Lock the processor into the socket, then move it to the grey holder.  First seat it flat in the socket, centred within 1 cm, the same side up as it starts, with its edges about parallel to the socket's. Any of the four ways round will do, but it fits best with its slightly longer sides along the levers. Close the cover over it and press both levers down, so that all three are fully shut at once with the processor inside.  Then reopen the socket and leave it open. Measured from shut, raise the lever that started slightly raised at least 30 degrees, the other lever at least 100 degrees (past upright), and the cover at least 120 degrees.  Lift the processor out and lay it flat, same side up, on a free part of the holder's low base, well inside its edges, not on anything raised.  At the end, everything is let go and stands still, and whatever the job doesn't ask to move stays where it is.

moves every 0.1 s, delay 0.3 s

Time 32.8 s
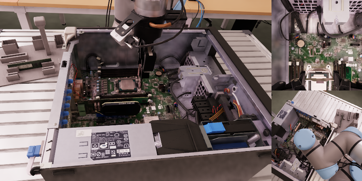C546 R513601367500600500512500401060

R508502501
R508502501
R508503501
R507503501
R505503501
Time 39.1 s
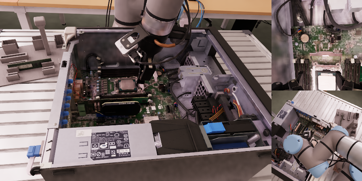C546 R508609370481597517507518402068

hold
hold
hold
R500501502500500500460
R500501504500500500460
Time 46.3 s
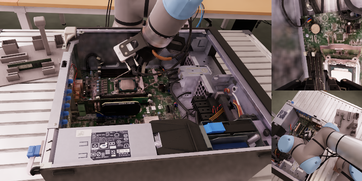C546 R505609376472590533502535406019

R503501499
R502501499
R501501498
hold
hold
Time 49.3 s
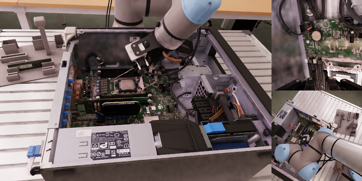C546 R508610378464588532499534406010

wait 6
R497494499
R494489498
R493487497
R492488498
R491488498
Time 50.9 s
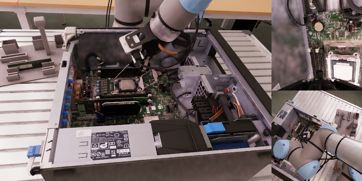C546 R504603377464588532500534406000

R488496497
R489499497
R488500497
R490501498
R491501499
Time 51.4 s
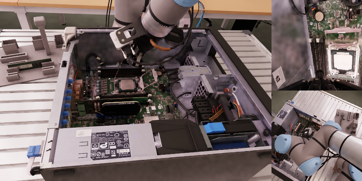C546 R498601376464588532500534406000

R492500499
R492500499
R492500500
R493501500
R493501500
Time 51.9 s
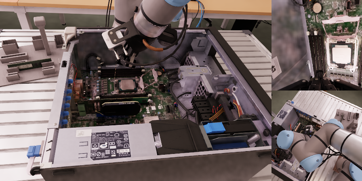C546 R494601375464588532500534406000

R494500499
R495500500
R496500500
R496501500
R496501500
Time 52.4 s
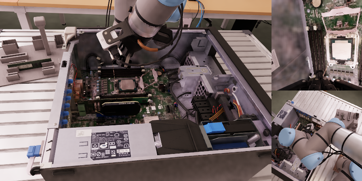C546 R491601374464588532500534406000

R497501500
R497501500
R497501500
R496502500
R496502500
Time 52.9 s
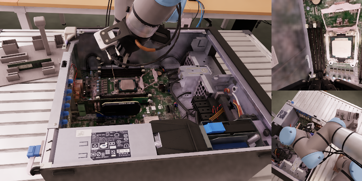C546 R490601374464588532500534406000

R496502500
R497501500
R497501501
R497501501
R497501500
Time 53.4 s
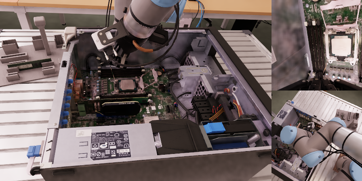C546 R489601374464588532500534406000

R497501500
R498501500
hold
hold
hold
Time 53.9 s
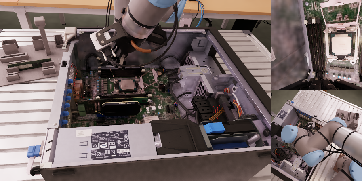C546 R488601374464588532500534406000

R501500500500500500519
R503500501500500500519
R505500501500500500518
R505500501
R505500501
R504499500
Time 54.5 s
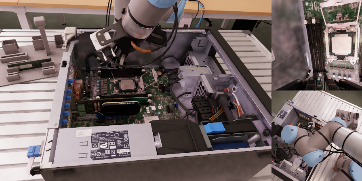C546 R488601374464588532499534406017

R504499500
R503499500
R503499500
R503499500
R504499500
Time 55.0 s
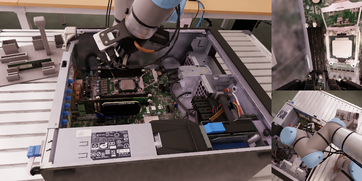C546 R490602374464588532499534406019

R504499499
R503499499
R503499499
R503499500
R503499500
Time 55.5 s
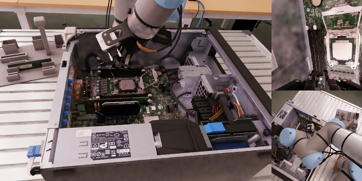C546 R491602375464588532499534406019

R503499500
R502499499
hold
hold
hold
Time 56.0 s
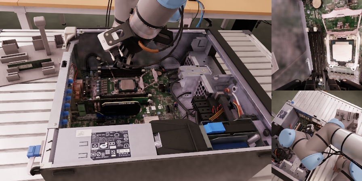C546 R492602375464588532499534406019

R501502498498501498500
R502510494495501493500
R502521487489501487500
R502527480484500482500
R500526472479499481500
R497520467475497483500
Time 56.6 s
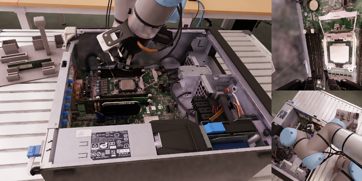C546 R493604373469591529500530405019

R493512465473495486500
R491504467474494490500
R491498473479494494500
R494497483486496498500
R497498493494498500500
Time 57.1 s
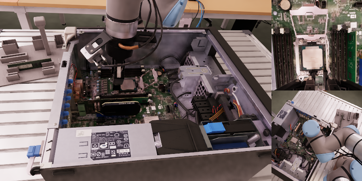C546 R492613359495600493509494401019

hold
hold
hold
hold
R500502501
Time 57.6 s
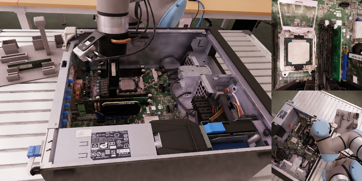C546 R490612353499597477513478403019

R500505500
R500507500
R500507500
R501505500
R501504500
R501503500
R501502499
R501500499
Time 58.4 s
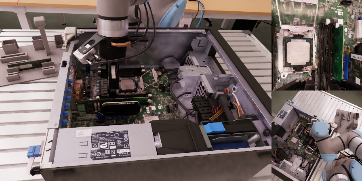C546 R490614353499597477513478403019

R501499498
R500497498
R500495498
R500496500
R499498502
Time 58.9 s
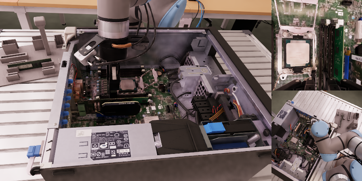C546 R491615353499598478513478403019

R499502502
R500504501
R501503499
R501502498
R500500498
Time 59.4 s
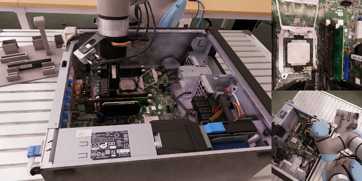C546 R490614353499597478513478403019

R500498497
R500496498
R500494498
R500493498
R501492498
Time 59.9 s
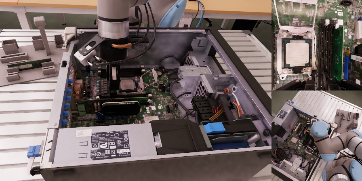C546 R491615353499598478513478403019

R501492498
R501492498
R500495499
R499497500500500501500
R499499501
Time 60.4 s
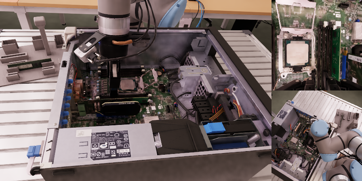C546 R491612353499598478513478403019

R499500502500500502500
R500500503500500502500
R500501503
R500501502502501503500
R500502501502501504500
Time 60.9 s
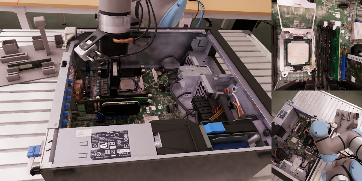C546 R491611353498598478513479403019

R500502501503500505500
R500502501502500504500
R500503501503500504500
R500503501502501504500
R499503501502500505500
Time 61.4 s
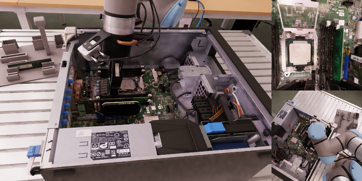C546 R491612354492598481514482403019

R500501500501500503500
hold
hold
hold
hold
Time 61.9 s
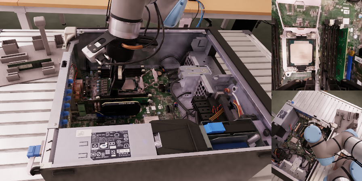C546 R491613355486598484514486402019

R500500500500500500481
R500500500500500500481
R500500500500500500482
hold
hold
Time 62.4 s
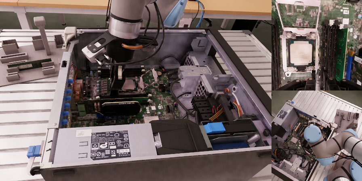C546 R491613355486598484514486402011

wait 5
R501495500
R503490500
R504487500
R505487500
R505487501
R506487501
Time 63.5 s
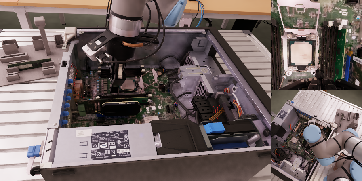C546 R491611355487598484514486402004

R507487501
R507488501
R508488501
R508489501
R509490501
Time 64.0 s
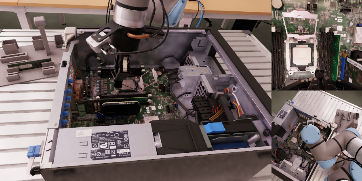C546 R494606355487598484514486402004

R509490501
R510491501
R510491501
R508493501
R506495501
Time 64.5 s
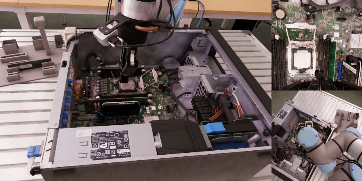C546 R499601356487598484514486402004

R503497500
R503497500
R503497500
R503497500
R502497500
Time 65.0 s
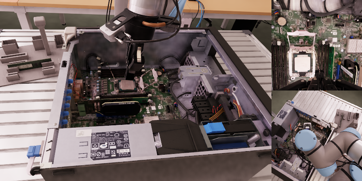C546 R502599356487598484514486402004

R501498500
R501498500
R501498500
R502498500
R502497500
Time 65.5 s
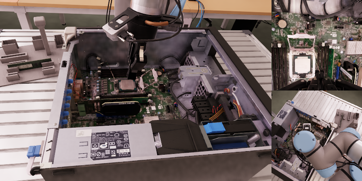C546 R504599356487598484514486402004

R502497500
R502498500
R502498500
R502498500
R502498500
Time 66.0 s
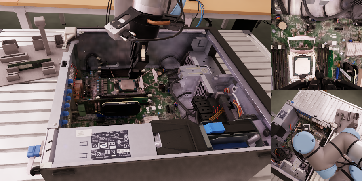C546 R505598356487598484514486402004

R501498500
hold
hold
hold
hold
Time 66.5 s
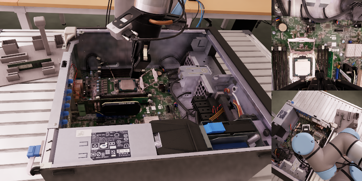C546 R506598357487598484514486402004

R499498500
R499498500
R499499500
R498499499
R498499499
R498499499
R498499499
R498499499
R498499499
R498499499500500501540
R499499500500500501540
R499499500500500500540
R501501502501500499538
R501501502501500499525
R501501501500500500512
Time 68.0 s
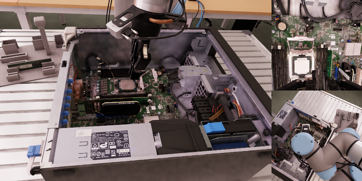C546 R505597356486598484514486402024

R501502501
R501502501
R502502502
R502502502
R502502502
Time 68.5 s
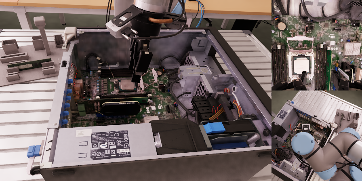C546 R505597356486598484514486402056

R501502502
R501502502
R497505505501500498500
R492509507502500495500
R489511508502500494500
R491509507502500494500
R494510508503500494500
R495513509505501493500
R496515510506500493500
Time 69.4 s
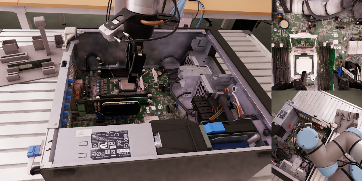C546 R502599357491598485514486402056

R497514510506500493500
R498510508504500495500
R499509506503500495500
R499509505503500496500
R500511506504500495500
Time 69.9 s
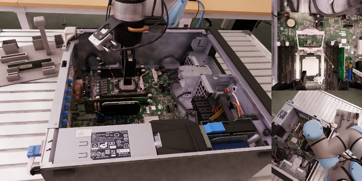C546 R500604361501600492512492401056

R500511506504500496500
R500509505503500496500
R500508505503500497500
R500507505503500497500
R500507504502500497500
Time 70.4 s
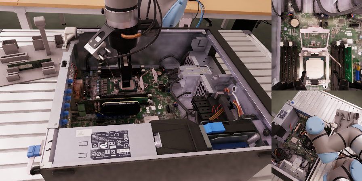C546 R499608363507600497512496401056

R500506502
R500506502
R501506502
R501506502
R501505502501500499500
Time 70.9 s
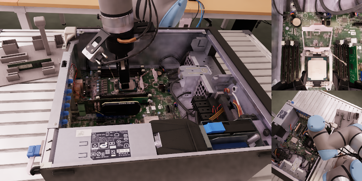C546 R499611364510599500512498401056

R501505502
R501504502
R501504501
R501504502
R501504502
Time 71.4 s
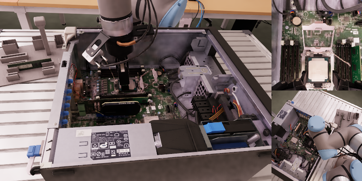C546 R499613364511599500512499401056

R501504502
R501504502501500499500
R501504502
R501504502
R501504501
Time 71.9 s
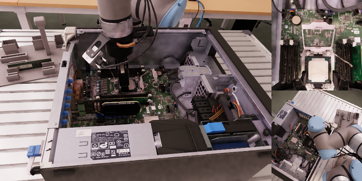C546 R499614364511599500512499401056

R501504501
R501503501
R501502502
R501502502
R501501502
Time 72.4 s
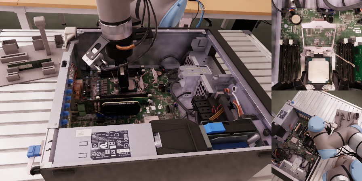C546 R499615365511599501512499401056

hold
R501501501
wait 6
R501501501501500500474
R501500501501500500474
R500500500501500500475
R500499500500500500486
R500499499500500500486
R500499500500500500486
